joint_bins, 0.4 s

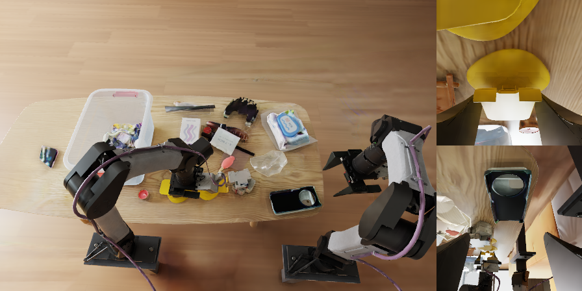R joints -21 85 71 -82 -8 57, 211 -334 146, -5 18 -98, -98 -21 1, 86. L joints -41 98 57 -51 0 51, 208 167 24, -2 2 -100, -100 4 2, 58. Camera -137 3 865, 54 3 -84, 6 -100 0

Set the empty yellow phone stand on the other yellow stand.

128 128 128 128 129 128 255 118 130 170 86 126 118 131
